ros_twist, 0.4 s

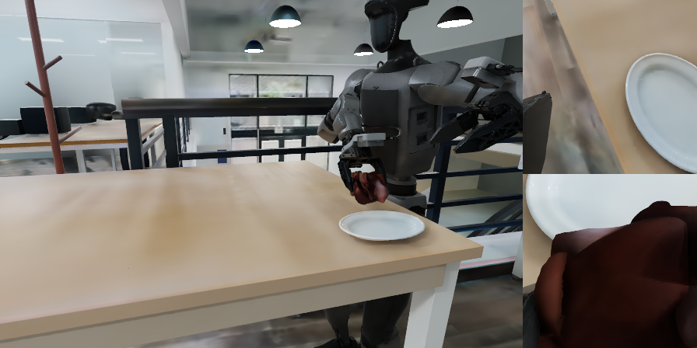R 164 160 65, 2 64 -77, 100 -3 0, 71. L 157 344 189, 77 -32 -56, -38 -93 1, 80. Camera 537 703 252, -22 -94 -25, -97 23 0

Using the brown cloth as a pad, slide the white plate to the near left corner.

right_twist: {linear: {x: 0.021, y: -0.055, z: -0.002}, angular: {x: 0.01, y: 0.00, z: 0.00}}
right_gripper: {position: 0.066}
left_twist: {linear: {x: 0.000, y: 0.000, z: 0.000}, angular: {x: 0.00, y: 0.00, z: 0.00}}
left_gripper: {position: 0.080}
